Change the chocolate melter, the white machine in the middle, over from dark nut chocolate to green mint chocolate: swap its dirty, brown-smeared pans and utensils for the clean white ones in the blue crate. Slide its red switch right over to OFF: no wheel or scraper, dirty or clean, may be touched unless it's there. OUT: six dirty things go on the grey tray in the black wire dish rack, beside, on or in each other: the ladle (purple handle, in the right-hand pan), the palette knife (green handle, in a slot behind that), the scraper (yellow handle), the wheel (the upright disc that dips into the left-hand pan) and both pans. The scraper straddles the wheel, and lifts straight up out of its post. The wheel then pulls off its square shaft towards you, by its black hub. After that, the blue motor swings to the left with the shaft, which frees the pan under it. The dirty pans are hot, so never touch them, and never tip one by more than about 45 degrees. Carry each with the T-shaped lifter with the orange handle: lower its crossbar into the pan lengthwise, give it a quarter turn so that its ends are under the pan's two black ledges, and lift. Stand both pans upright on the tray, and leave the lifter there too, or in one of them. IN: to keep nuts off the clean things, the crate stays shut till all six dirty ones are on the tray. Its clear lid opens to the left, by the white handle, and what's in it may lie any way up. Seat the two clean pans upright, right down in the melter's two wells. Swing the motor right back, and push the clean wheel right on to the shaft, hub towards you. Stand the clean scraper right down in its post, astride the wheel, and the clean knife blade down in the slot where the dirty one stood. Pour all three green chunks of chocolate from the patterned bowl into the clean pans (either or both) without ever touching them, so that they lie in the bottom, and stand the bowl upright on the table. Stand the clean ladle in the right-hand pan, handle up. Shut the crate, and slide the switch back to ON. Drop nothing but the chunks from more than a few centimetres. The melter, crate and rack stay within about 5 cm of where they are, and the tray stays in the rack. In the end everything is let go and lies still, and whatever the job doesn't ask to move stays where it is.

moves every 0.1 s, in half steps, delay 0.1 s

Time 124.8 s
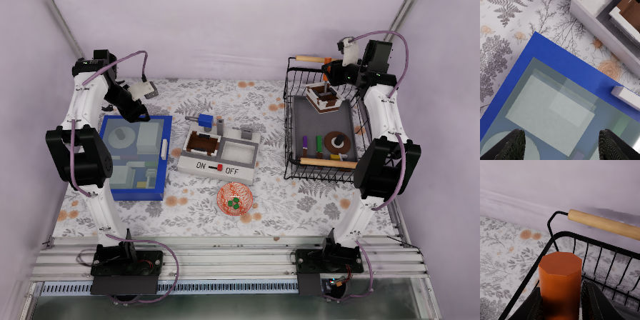C560 R580662433462549579592513537020 L431690403535591522554500416047

R603546559510540493490
R602554554510540493490
R597556551511538495490
R587566540508534494490
R579572534508532494490
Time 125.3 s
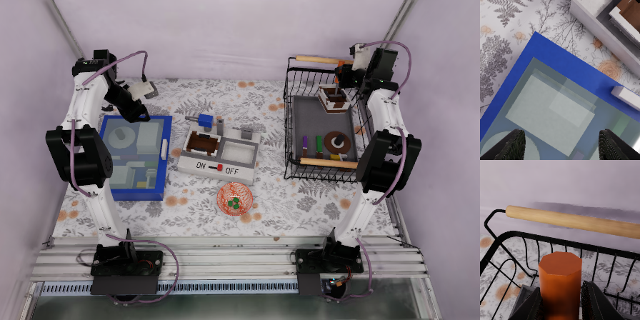C560 R594672440475548584597513522020 L431690403535591522554500416047

R573578528508530494490
R558554525510524493490
R546550518508520494490
R537542513507516492490
R529540509507516492490
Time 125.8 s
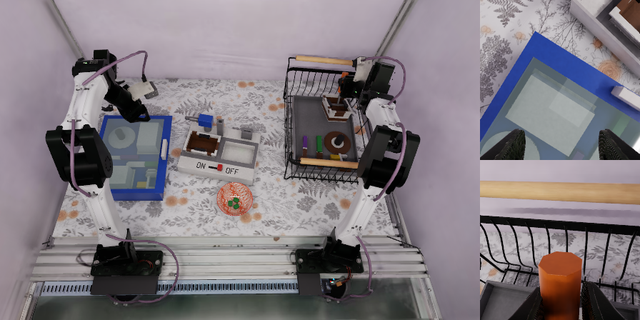C560 R600685441480549585598514515020 L431690403535591522554500416047

R527544510507514492490
R528542511505514494490
R528536514507514492490
R527524513507514492490
R527520513507514492490
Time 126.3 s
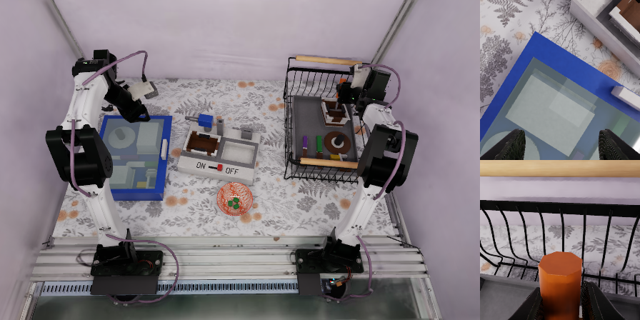C560 R600692440481549585598514514020 L431690403535591522554500416047

R525520511507514492490
R525524511505514494490
R525532511504514492490
R524532509502514493490
R524526509504514492490
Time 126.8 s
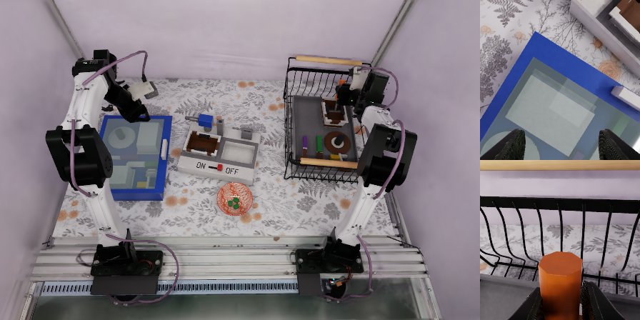C560 R601694441481549585598514514020 L431690403535591522554500416047

R524520509504512492490
R524516509504512492490
R523518508502512493490
R523518508502512493490
R523518508502512493490
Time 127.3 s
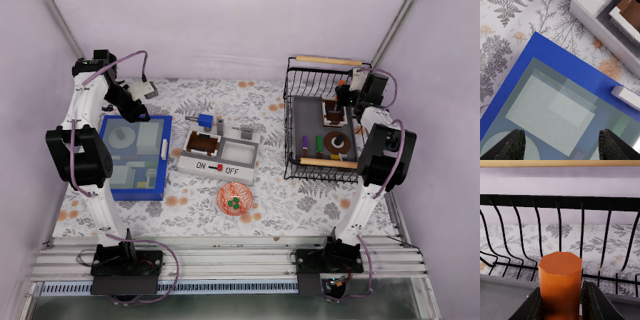C560 R601694441482548586598513514020 L431690403535591522554500416047

R522516506501512494490
R518514504499510496490
R513510501498508497490
R509508498
R503506498
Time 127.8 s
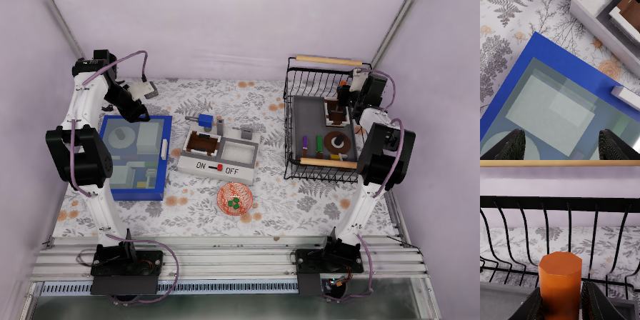C560 R603695442487547587599510509020 L431690403535591522554500416047

R500506497
R498504497
R498504497
R496504498
R497502500
R497502500
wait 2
R499502481
R497500465
R495500449
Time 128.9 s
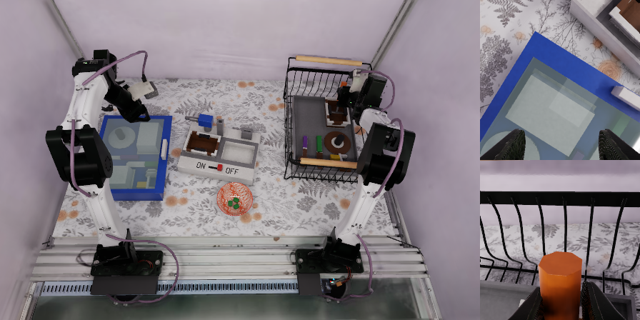C560 R604700440487550586599511508020 L431690403535591522554500416047

R497474445506500498490
R496464458509500498490
R498462477509498498490
R497436492509498498490
R495414494506498498490
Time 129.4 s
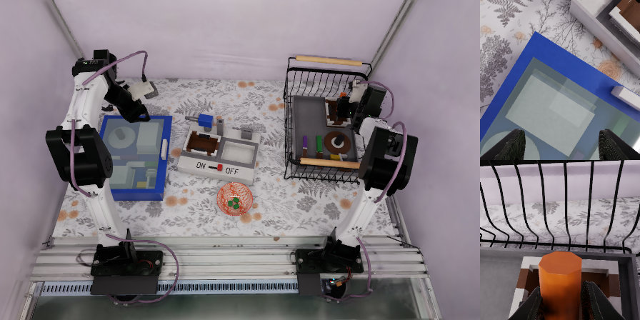C560 R603701433488551585599512507020 L431690403535591522554500416047

R491388492509496498490
R487360492512496496490
R468338486515496494490
R467360489515496494490
R453364477514498495490
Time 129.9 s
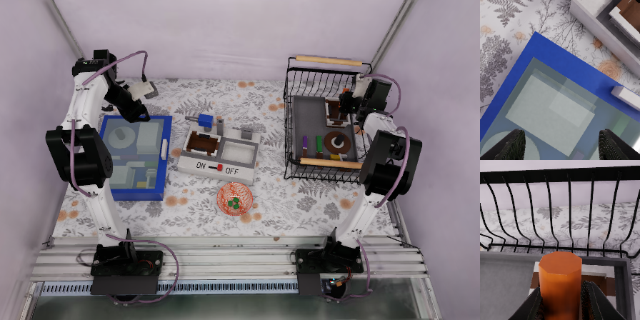C560 R602689431488552585599511507020 L431690403535591522554500416047

R433386480509498496490
R417396482506498498490
R408394486507498500490
R434404491509498498490
R438408491510500500490
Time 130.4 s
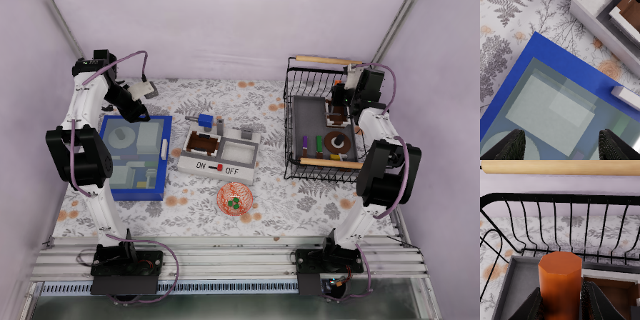C560 R588680428485553583599511511020 L431690403535591522554500416047

R436414490508502501490
R419414488508502501490
R427414492511498502490
R426410490511498502490
R433412490511502502490
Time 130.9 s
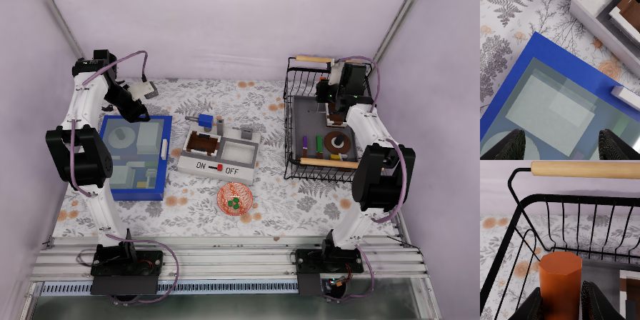C560 R574677427483556581598511513020 L431690403535591522554500416047

R420414489511502502490
R433418490511500502490
R428422486511500502490
R432422485510502503490
R419424485510502503490
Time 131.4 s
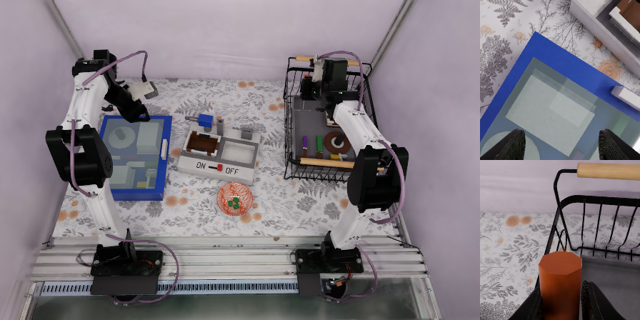C560 R562674426483558580599511513020 L431690403535591522554500416047

R431426487512500503490
R429432485511500505490
R434442484510502503490
R423442482508504504490
R433440487510502503490
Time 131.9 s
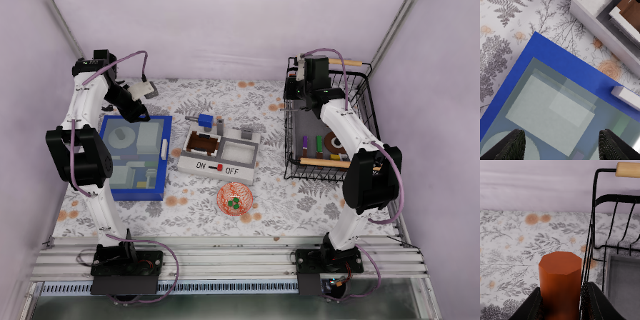C560 R544671423480558579598512516020 L431690403535591522554500416047

R431448484508502504490
R435460486507504502490
R424468484506504501490
R433470487507502502490
R431474487505502504490
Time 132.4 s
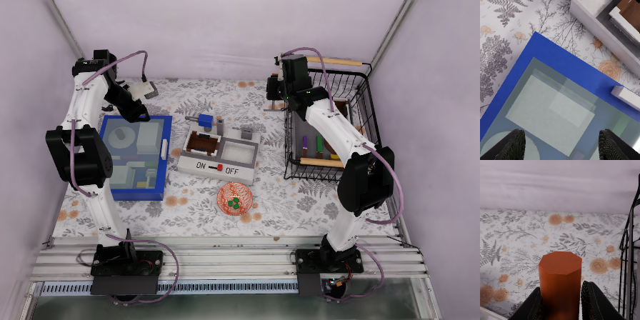C560 R531669419478558579598512519020 L431690403535591522554500416047

R437478485504504502490
R425478483506506501490
R435476486507504502490
R433478483507504502490
R438480483507506502490
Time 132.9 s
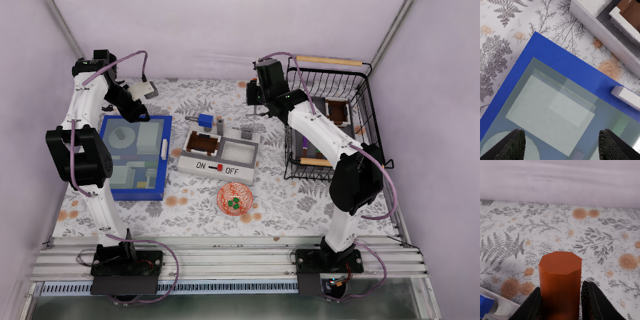C560 R517671415477559578597511520020 L431690403535591522554500416047

R426480480507506502490
R437478482507504502490
R435482479508504504490
R440484479510508503490
R430488479511510502490
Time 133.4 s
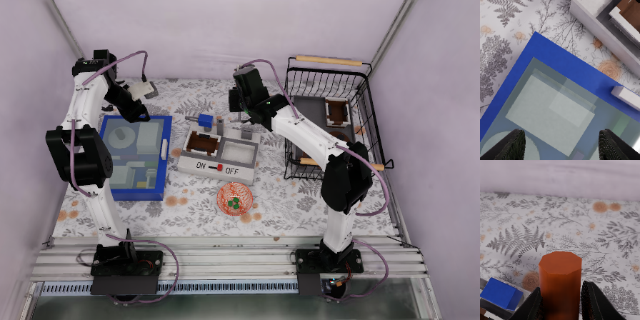C560 R506673411478559578597510520020 L431690403535591522554500416047

R438482483510506503490
R435484483512506506490
R441484484515510507490
R430486482518512507490
R438480486516508508490
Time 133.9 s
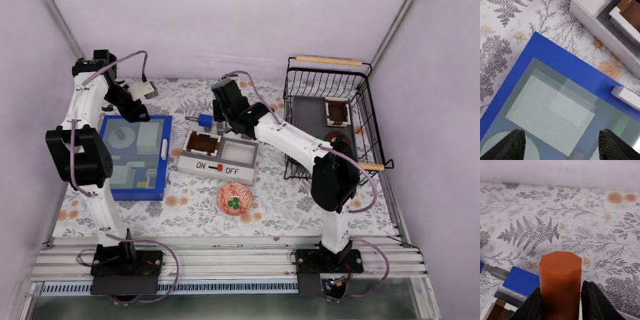C560 R491680404480559578598507520020 L431690403535591522554500416047

R435486486517508510490
R441488491521512512490
R436492495524514512490
R442492493521512512490
R455500493517510510490
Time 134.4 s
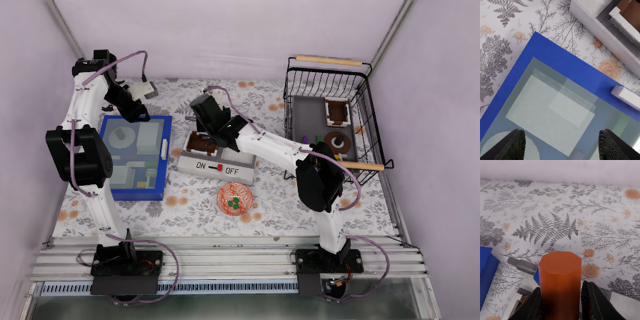C560 R481686400480555581598507519020 L431690403535591522554500416047

R474496502515512511490
R483494507515512511490
R486502505513512508490
R486512498510510503490
R486514495508508501490
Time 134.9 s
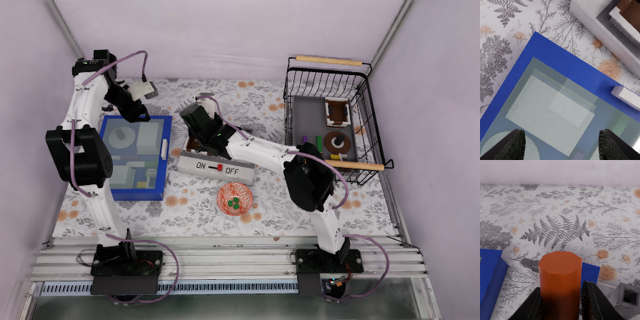C560 R477689401482551584598509516020 L431690403535591522554500416047

R488510494507506502490
R492506496507506502490
R493504498507506502490
R492506496508508501490
R494504495507506502490
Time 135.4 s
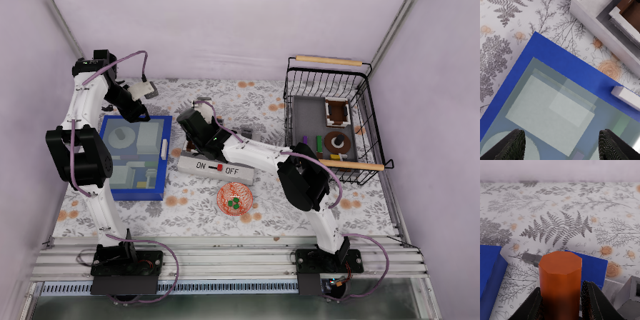C560 R476692401483550585599509515020 L431690403535591522554500416047

R495502494506506501490
R496496495506504501490
R499490498507506502490
R499490498507504502490
R499490498507504502490
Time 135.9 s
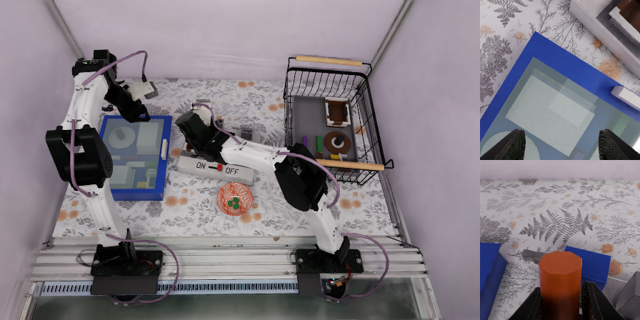C560 R475693400484550585599508514020 L431690403535591522554500416047

R498492497504504502490
R498494497
R499494498
R501496502
R501496502
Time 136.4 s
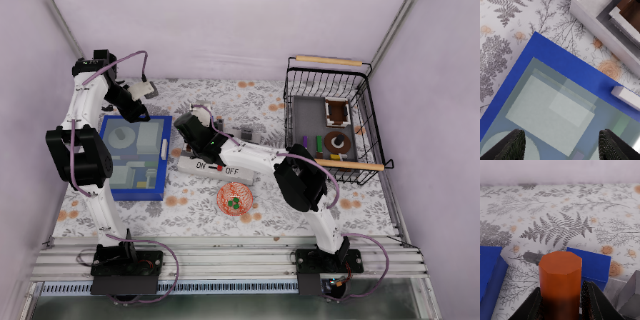C560 R475692399485548586599509513020 L431690403535591522554500416047

hold
hold
R500496503
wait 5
R505510521
R511524542
R505536544501494502490
R497540540502488503490
